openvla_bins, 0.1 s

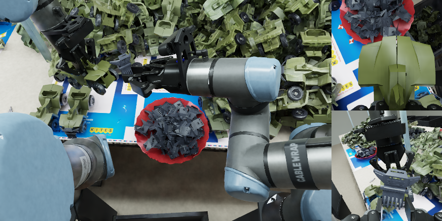R -84 -88 551, -84 -11 53, 48 -62 62, 35. L -222 -106 671, 30 64 70, -49 74 -46, 19. Camera 731, -1 -53 -85

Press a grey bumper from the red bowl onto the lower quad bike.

124 131 140 136 132 118 0 128 128 128 128 128 128 0
